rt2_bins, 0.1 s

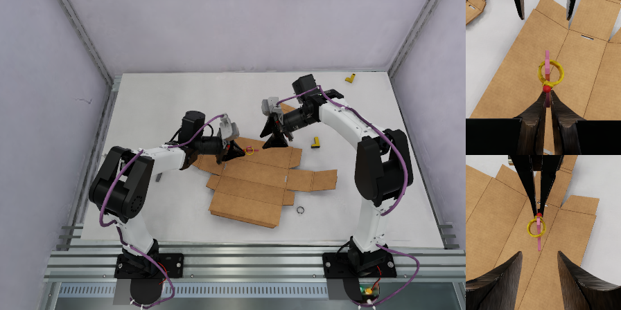R 347 -43 142, -13 88 -45, 99 15 0, 38. L 335 26 89, 15 -94 -32, -99 -16 1, 4. Camera -167 21 946, 50 4 -87, 0 -100 -4

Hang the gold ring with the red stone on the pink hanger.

0 128 128 128 128 128 128 140 128 128 128 128 128 128 255
